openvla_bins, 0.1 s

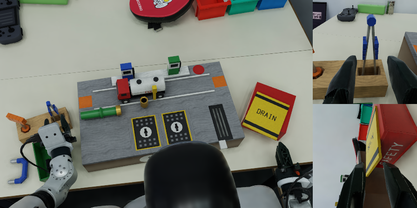R 338 120 811, -4 -84 54, 17 53 83, 23. L -284 45 828, -34 -76 56, 94 -30 16, 35. Camera 849, 0 -47 -88

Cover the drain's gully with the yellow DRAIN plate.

128 128 129 129 125 130 75 128 128 128 128 128 128 113
